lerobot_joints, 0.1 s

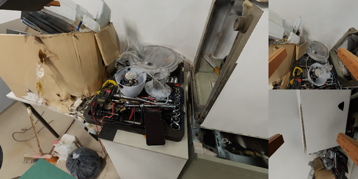R joints 157 25 116 130 112 -78 -42, 212 -493 445, 97 2 -25, -25 1 -97, 72. L joints -52 42 -20 -126 -69 98 -90, 484 399 466, 96 0 -28, 9 -95 29, 72. Base. Head 24 44. Camera 141 22 506, 66 33 -67, 39 -92 -7
{"right_j1.pos": 157.0, "right_j2.pos": 25.0, "right_j3.pos": 116.1, "right_j4.pos": 130.3, "right_j5.pos": 111.6, "right_j6.pos": -77.6, "right_j7.pos": -41.7, "right_grip.pos": 100, "left_j1.pos": -51.7, "left_j2.pos": 41.8, "left_j3.pos": -19.7, "left_j4.pos": -125.9, "left_j5.pos": -68.7, "left_j6.pos": 97.6, "left_j7.pos": -89.9, "left_grip.pos": 100, "forward.pos": 0.0, "left.pos": 0.0, "turn_left.pos": 0.0, "pan.pos": 24.0, "tilt.pos": 43.5}

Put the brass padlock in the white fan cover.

{"right_j1.pos": 157.0, "right_j2.pos": 25.0, "right_j3.pos": 116.1, "right_j4.pos": 130.3, "right_j5.pos": 111.6, "right_j6.pos": -77.6, "right_j7.pos": -41.7, "right_grip.pos": 100, "left_j1.pos": -51.6, "left_j2.pos": 41.8, "left_j3.pos": -19.7, "left_j4.pos": -125.9, "left_j5.pos": -68.7, "left_j6.pos": 97.6, "left_j7.pos": -89.9, "left_grip.pos": 100, "forward.pos": 9.6, "left.pos": -1.8, "turn_left.pos": -0.4, "pan.pos": 23.8, "tilt.pos": 43.5}
